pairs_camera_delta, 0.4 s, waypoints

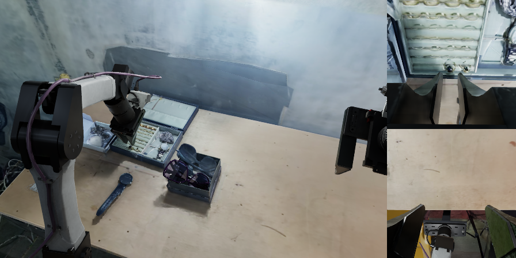R 305 78 479, 14 27 95, 95 24 -21, 87. L -205 34 878, 10 47 88, 93 26 -25, 21. Camera 717, 0 -69 -72

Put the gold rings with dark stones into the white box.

R: position x=+0 y=+0 z=+0 | L: position x=+0 y=+20 z=+22 rotation rx=+0.1 ry=+0.0 rz=+0.1 grip=-1
